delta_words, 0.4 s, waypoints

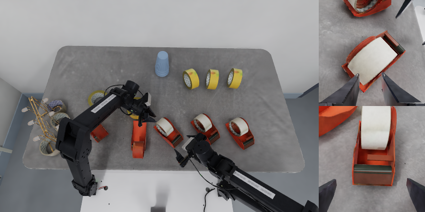R 119 830 191, -50 67 54, 70 -5 71, 86. L -17 799 306, 73 65 -21, -1 -30 -95, 26. Camera 907, 1 91 42, 100 -1 0

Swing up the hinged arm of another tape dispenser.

R left 17 down 43 away 25 tipnear 1 cw 2 tipleft 2 open 1 L right 0 tipaway 0 open 1
